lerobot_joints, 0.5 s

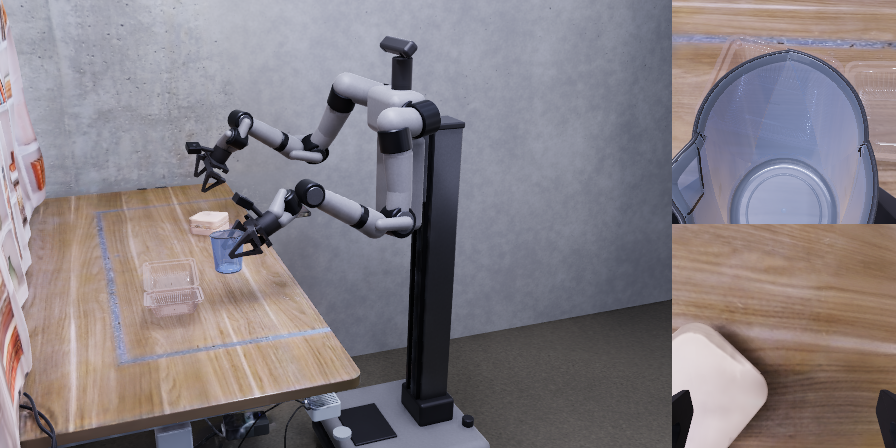R joints -15 26 1 -118 35 90 19, 581 -286 151, 56 -19 -81, 8 -96 28, 89. L joints 6 9 11 -129 7 59 -3, 606 279 139, 88 7 -47, 7 -100 -1, 61. Torso joints 699. Base. Camera 903 1877 791, -32 -88 -34, -94 34 0
{"right_j1.pos": -15.3, "right_j2.pos": 25.9, "right_j3.pos": 0.8, "right_j4.pos": -117.6, "right_j5.pos": 34.7, "right_j6.pos": 89.8, "right_j7.pos": 19.5, "right_grip.pos": 99, "left_j1.pos": 6.2, "left_j2.pos": 9.0, "left_j3.pos": 10.9, "left_j4.pos": -128.6, "left_j5.pos": 7.4, "left_j6.pos": 59.1, "left_j7.pos": -3.1, "left_grip.pos": 67, "t1.pos": 698.8, "forward.pos": 0.0, "left.pos": 0.0, "turn_left.pos": 0.0}

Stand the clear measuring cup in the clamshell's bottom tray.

{"right_j1.pos": -15.3, "right_j2.pos": 25.9, "right_j3.pos": 0.8, "right_j4.pos": -117.6, "right_j5.pos": 34.7, "right_j6.pos": 89.8, "right_j7.pos": 19.5, "right_grip.pos": 99, "left_j1.pos": -1.5, "left_j2.pos": 8.1, "left_j3.pos": 10.9, "left_j4.pos": -115.9, "left_j5.pos": 6.8, "left_j6.pos": 54.9, "left_j7.pos": -4.0, "left_grip.pos": 64, "t1.pos": 698.8, "forward.pos": 0.0, "left.pos": 0.0, "turn_left.pos": 0.0}
